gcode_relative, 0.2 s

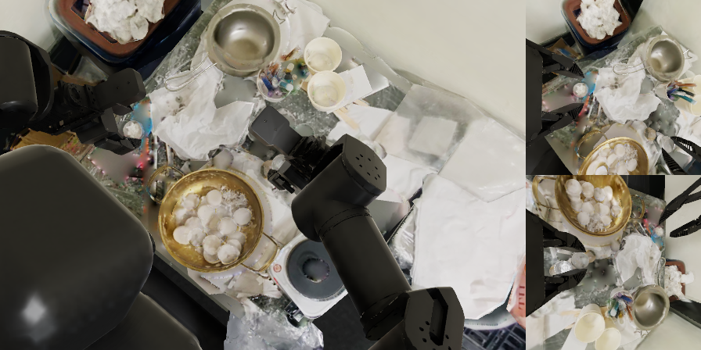R 386 -12 63, -2 36 -93, 100 6 0, 38. L 264 252 42, 31 -20 -93, -54 -84 0, 57. Camera 133 -174 1351, 16 14 -98, 64 -77 0

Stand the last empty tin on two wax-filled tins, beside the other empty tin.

T1 G91 G1 X-1.3 Y0.7 Z-2.8 A0.2 B-0.2 C4.1 S33.3
T2 G91 G1 X0.0 Y0.0 Z0.0 A0.0 B0.0 C0.0 S57.3
